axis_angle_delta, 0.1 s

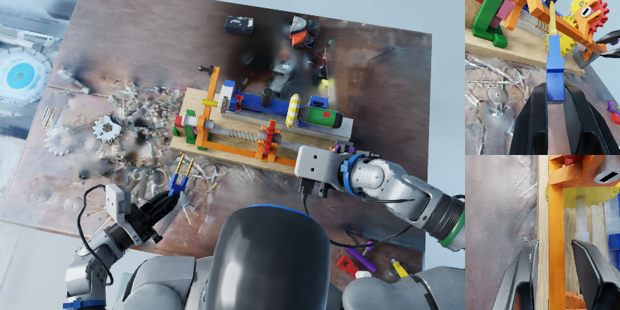R 245 -45 107, 24 61 -76, 96 -4 27, 27. L 151 180 84, 78 -61 -14, -39 -66 64, 12. Camera -1 41 859, 31 6 -95, 19 -98 0

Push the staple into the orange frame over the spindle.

right position: 0.2 0.4 -0.5; rotation: -0.37 -0.50 -0.78 0.2; gripper: 2.6
left position: -0.6 -3.1 1.0; rotation: -0.96 0.16 -0.23 13.2; gripper: 0.0
